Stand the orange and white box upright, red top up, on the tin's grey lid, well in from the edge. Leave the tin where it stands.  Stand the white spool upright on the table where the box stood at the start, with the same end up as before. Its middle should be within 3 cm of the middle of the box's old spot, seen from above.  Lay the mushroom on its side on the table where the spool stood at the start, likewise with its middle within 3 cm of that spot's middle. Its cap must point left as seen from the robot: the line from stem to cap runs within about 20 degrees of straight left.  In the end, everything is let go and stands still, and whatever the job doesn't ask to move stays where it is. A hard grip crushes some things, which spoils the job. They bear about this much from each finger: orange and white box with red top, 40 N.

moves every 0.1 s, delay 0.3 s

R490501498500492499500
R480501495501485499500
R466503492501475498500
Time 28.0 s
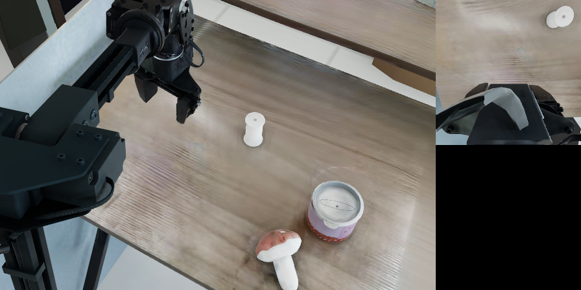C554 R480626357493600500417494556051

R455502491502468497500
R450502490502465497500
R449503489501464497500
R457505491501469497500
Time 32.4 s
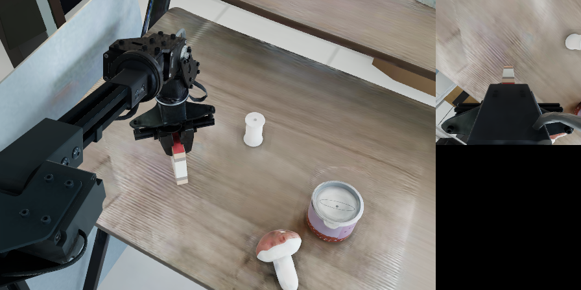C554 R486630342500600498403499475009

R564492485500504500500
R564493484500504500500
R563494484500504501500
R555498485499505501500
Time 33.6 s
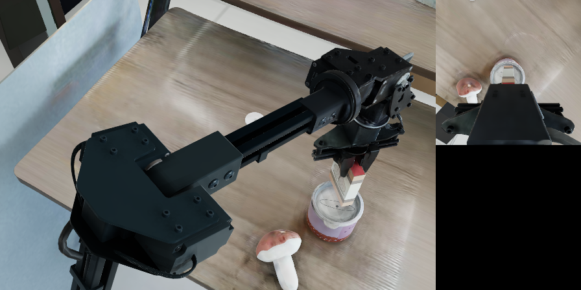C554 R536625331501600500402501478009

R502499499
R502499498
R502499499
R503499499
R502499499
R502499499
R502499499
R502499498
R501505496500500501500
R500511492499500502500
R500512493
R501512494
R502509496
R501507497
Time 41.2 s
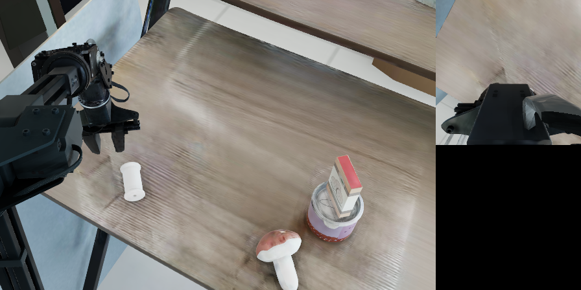C554 R455644352501600498401500489021

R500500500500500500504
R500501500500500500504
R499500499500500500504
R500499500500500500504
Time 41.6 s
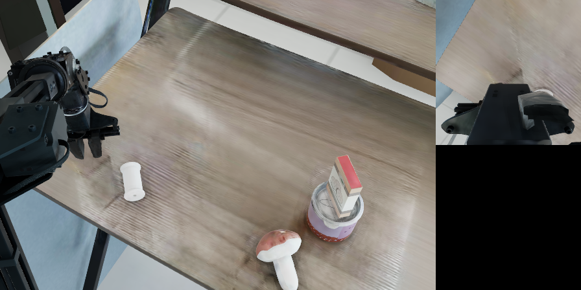C554 R450646351501600499401501487012

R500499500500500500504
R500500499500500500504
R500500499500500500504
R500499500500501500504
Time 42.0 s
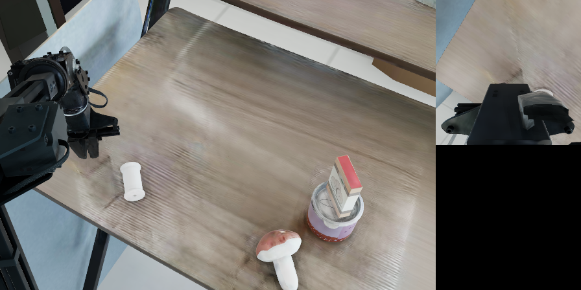C554 R450646351501600499401501487004

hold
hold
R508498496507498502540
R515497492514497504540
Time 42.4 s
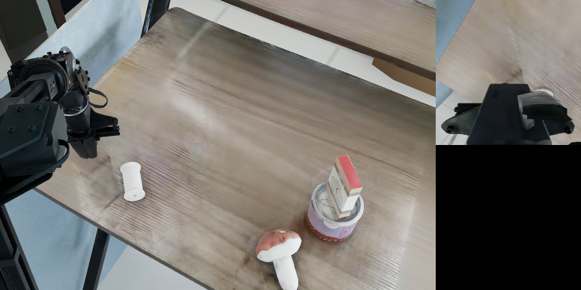C554 R450646351501600499401501487000

R526494486522496505539
R535489486530497507520
R536489485527499506507
R533490487522501504500
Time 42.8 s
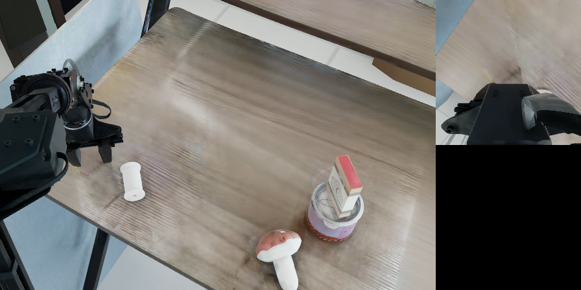C554 R452647349498599512402500482038

R525493491515503503500
R519495494510504502500
R511497497506502501500
R506498498502503500500
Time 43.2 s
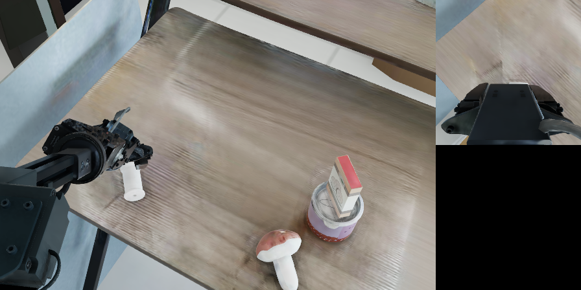C554 R462644344488589544403500474050

R503498500
R503498500
R502499499
R502499499
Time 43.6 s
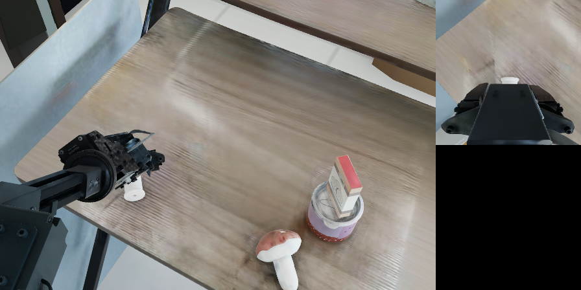C554 R465643343488586550403500476050

R502499500
R502499500
R502499500
R502499500
R502499500
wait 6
R501507498499500501500
R501513498499499500500
R501519498
R500524497497500501500
R499522497496501502500
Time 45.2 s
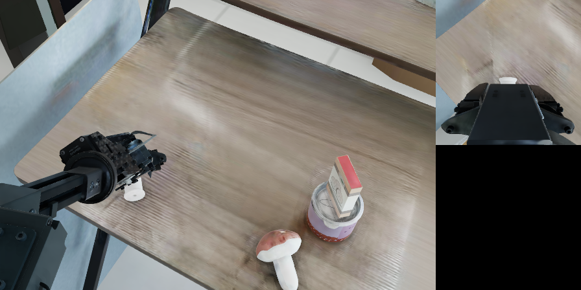C554 R466643343488585552403502476050

R499518498497501502500
R499513499
R499510498
R499506498499501500494
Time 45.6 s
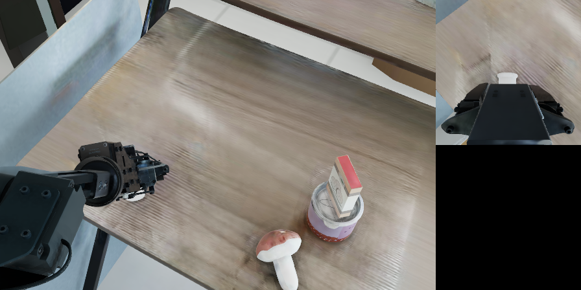C554 R466650343488585551403501475050

R499504499499501500494
R499503499499500501487
R499503499499500501487
R498503499499500501487
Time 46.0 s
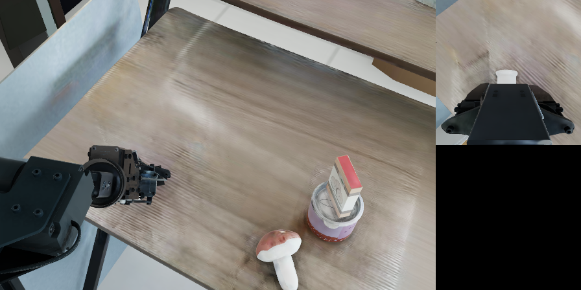C554 R466652342489585551403501476045

R498502500499500501487
R498502499499500501487
R498503499499499501487
R498503500499499500487
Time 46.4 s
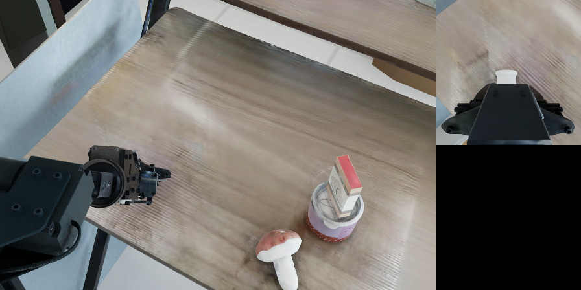C554 R466652342488585551403501476029

R498503499499500501494
R499502499499500501494
R498498500499500501494
R498495499499499500504
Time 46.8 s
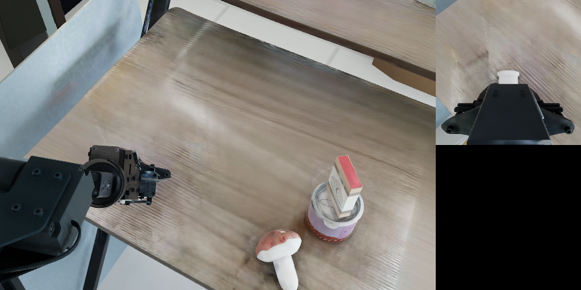C554 R466652342488585551403501476024

R498488500492502504500
R497484500485505508500
R494482503476508511500
R493481508471511512500
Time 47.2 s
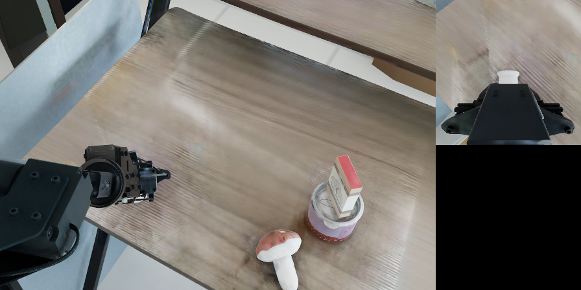C554 R466652341488587548403499477024

R489487510469511511500
R485493510467511510500
R482499509465511509500
R480501509465510508500
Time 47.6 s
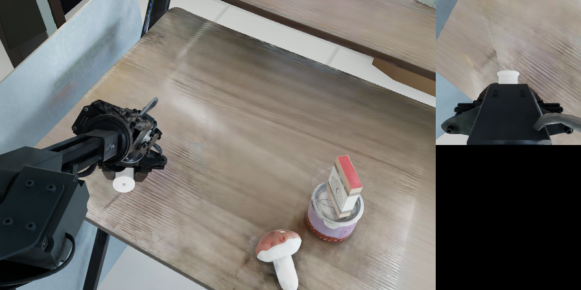C554 R464644342476595519403476497025

R480502509464509506500
R480503509463509505500
R479506509463508503500
R479507508463507502500
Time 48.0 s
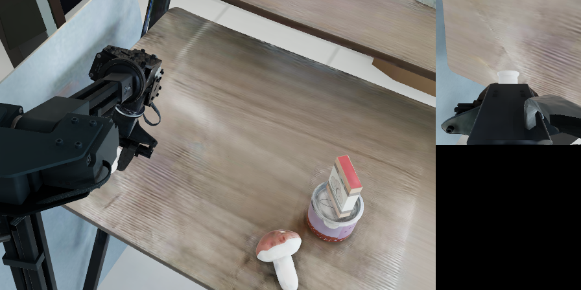C554 R458641346462590479410469529025

R481510507467506502500
R484513505472504501500
R490511502481502501500
R493510501487500501500
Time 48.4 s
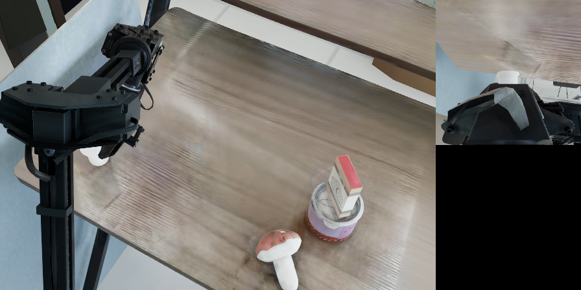C554 R453642349454569444416487553025

R495505500493500501500
R495503500497500501500
R495501499
R496501499
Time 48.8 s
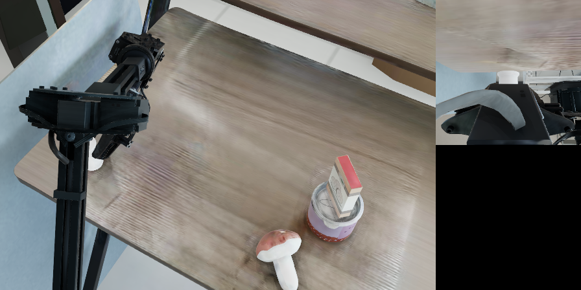C554 R451645350451554432419500558025

R495500500
R495501500
R495501499
R496500499
R495501500
R495501500
R495501499
R496501499
R495500500
R495506502500498502500
R494511503501498502500
R494513503
R495512501
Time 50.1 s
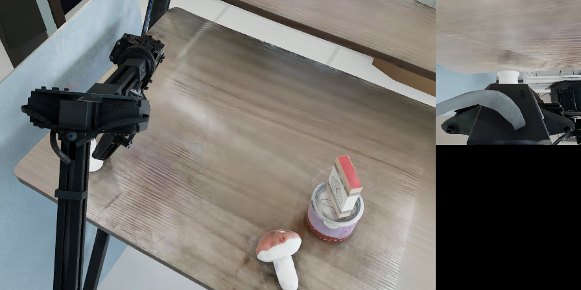C554 R451646351451553431419501559025

R495510501
R495507501
R495504501500498501527
R495502500500498501527
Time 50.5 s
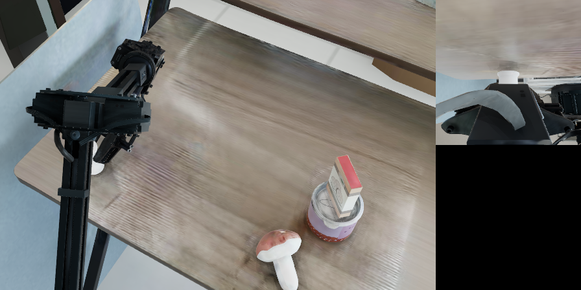C554 R450649351451552431419502559025

R496502500500498501518
R496502500
R496502500
R496502500
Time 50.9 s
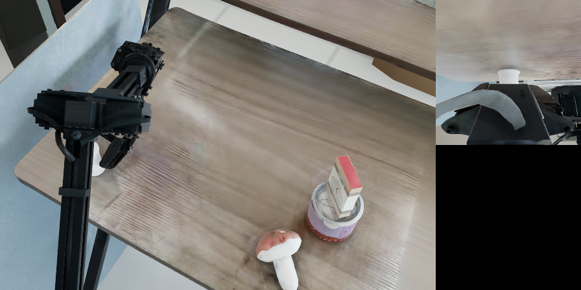C554 R450650351451553430419501558049

R496502500
R496489500
R496476500
R503461495
R509447492
R526458483
R541475475
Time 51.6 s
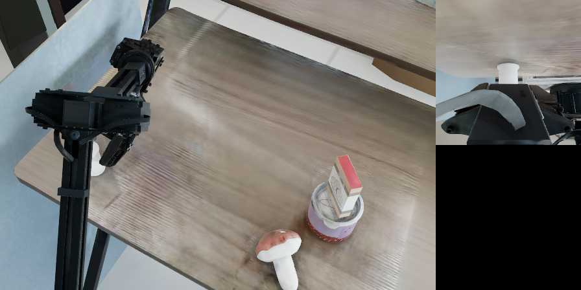C554 R450646351451552430418500557050

R551492471507499500500
R553501471514497501500
R553505470523492500500
R552505470528488500500
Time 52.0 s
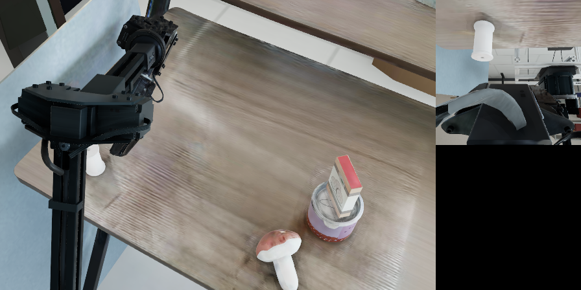C554 R460632344453553430416498555050

R552503470529486498500
R552504470529486497500
R552504469528485495500
R552504469526484494500
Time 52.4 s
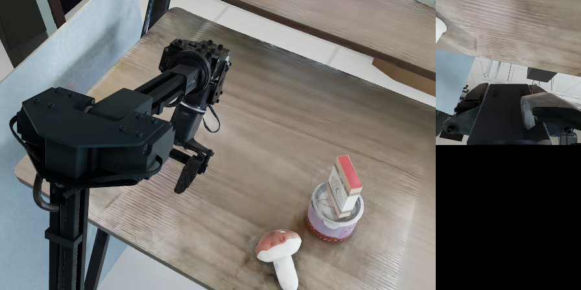C554 R480635331463574444409482537050

R553505469525483492500
R553506468525483491500
R545506471520486491500
R537507474515489492500
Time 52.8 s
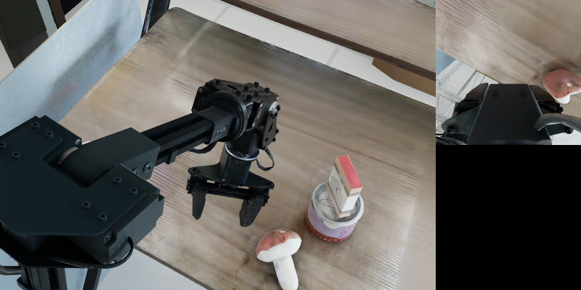C554 R500638320480594471402480501050

R524509483510493494500
R514510488507497497500
R505506495504498499500
R501502498
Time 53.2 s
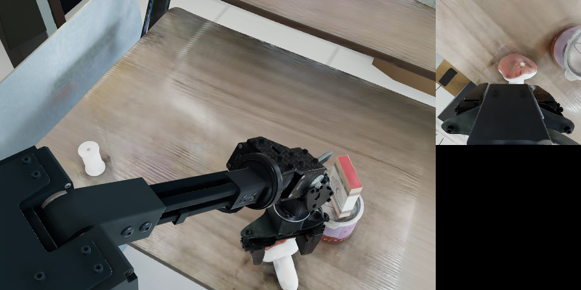C554 R516641310497600494403496474050

hold
R499500501
R498501501
R499500502
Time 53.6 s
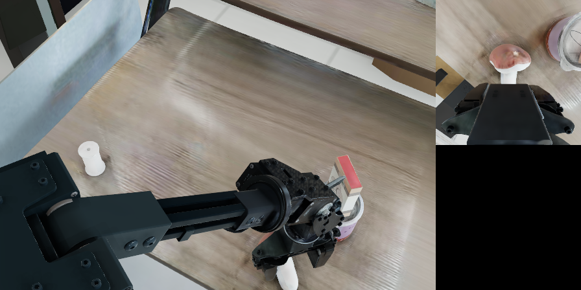C554 R519643307500600498404500472050

hold
R499507502
R498515502500501501500
R497521502
R496526501
R496523501499501503494
R496519501499501503494
R497513501500500502490
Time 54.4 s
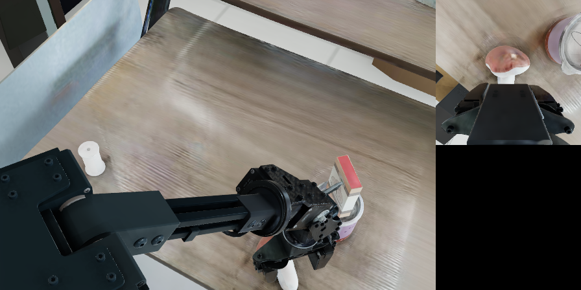C554 R520648308502600500404502471050

R497510500499500502493
R497506501499500501487
R497504501500500501487
R498503501500500501487
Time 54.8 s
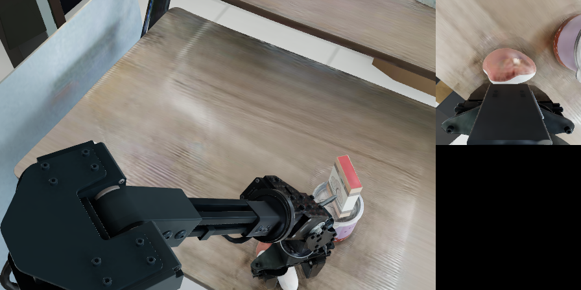C554 R519653308501600500404501472041

R498502501500500501487
R498502501500500501487
R498502501499500501487
R498502501499500501494
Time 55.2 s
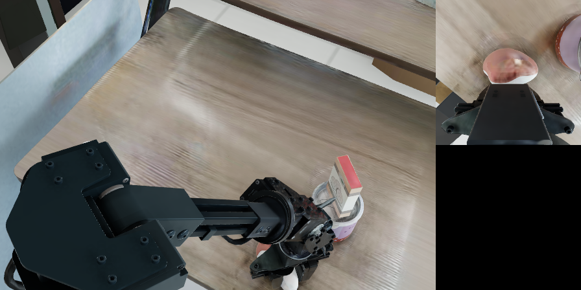C554 R519654308501600500404500472025

R498502501500499501494
R498490501500499501494
R498476501500500501504
R499459507
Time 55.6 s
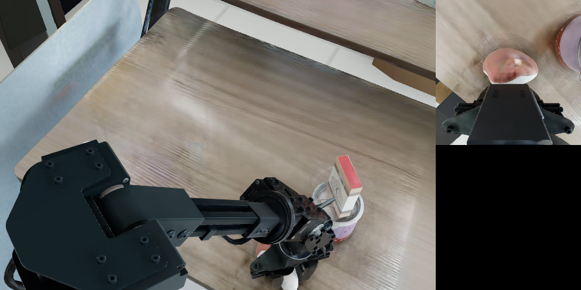C554 R519654308501600500404500472024

R500445514
R500448530
R497458544
R493478556501491499500
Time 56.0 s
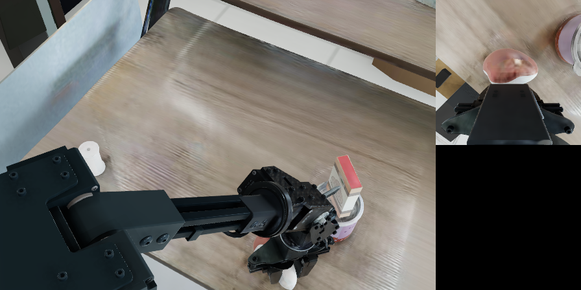C554 R518645307497600497404496472024

R491494562500483500500
R488507564498475502500
R488510564498470502500
R488511563499468501500
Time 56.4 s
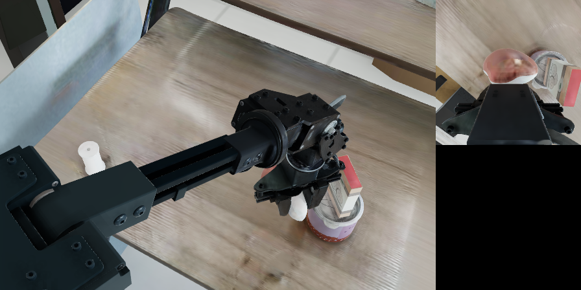C554 R519629324502600501405502468024

R488514562498468501500
R488526556498469501500
R488538550498469501500
R490545529497473501500
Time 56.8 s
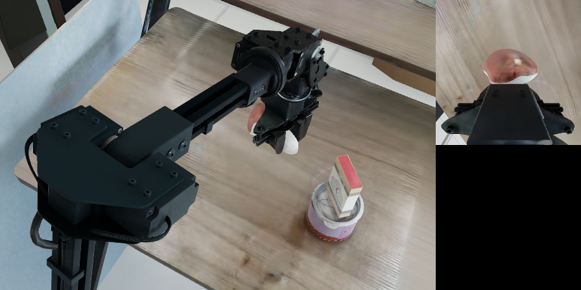C554 R518630347502600501424502435024

R493547512498478501500
R495534503498485501500
R496523500498491501500
R496513501499495501500
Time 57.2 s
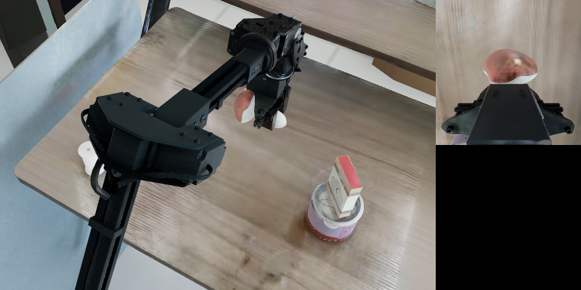C554 R516642362501600501455501411024

R496507501
R497504501
R497504501
R497504501
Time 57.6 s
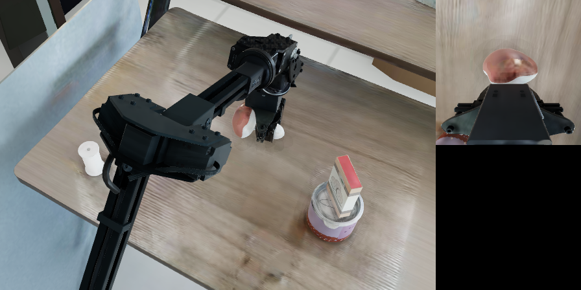C554 R516649362501600500465500406024

R497503501
R497503501
R496504501
R497503501
R497503501
R497503501
R497503501
R497502501
R498501501
R498501501
R498501501
R498501500
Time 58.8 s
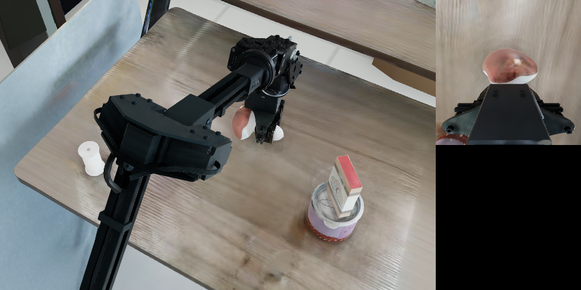C554 R516650362501600499466500406024

R499502500
hold
R498505501
R497510500499501500500
R497511500
R497511500499501500500
R498508501
R498506500
R499503500500501500521
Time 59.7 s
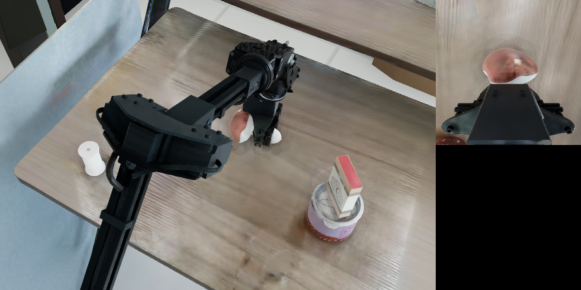C554 R515653363501600499466500406024

R499502500500501500521
R498501500500500500514
hold
hold
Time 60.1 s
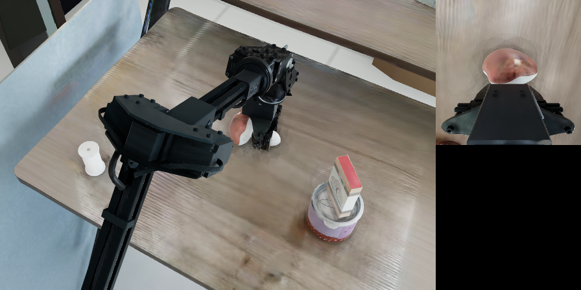C554 R515654363501600499466500406037

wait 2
R500489500500500500507
R500477500500501500507
R498461498
R498449496
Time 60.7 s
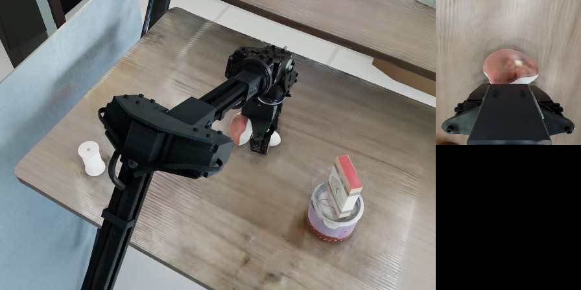C554 R515655362500600499466499406045

R496450492502499499500
R493461486503499499500
R493473487
R494482489
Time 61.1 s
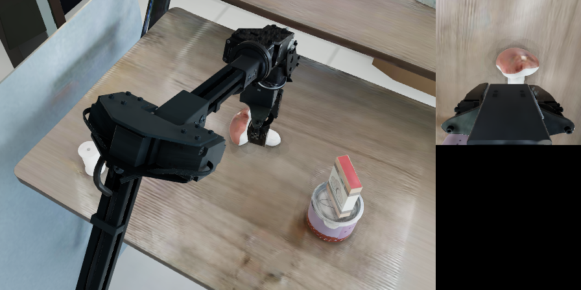C554 R514643360499600497466497406050

R497490495
R499495497
R499497499
R499498499
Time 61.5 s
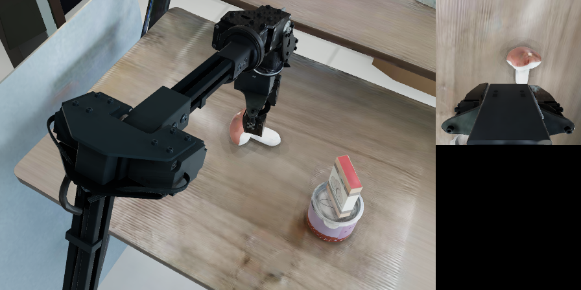C554 R512634357501600500466500406050

R500498499
R500497499
R500497499
R500497499
R500497499
R500497499
R500497499
R500498500
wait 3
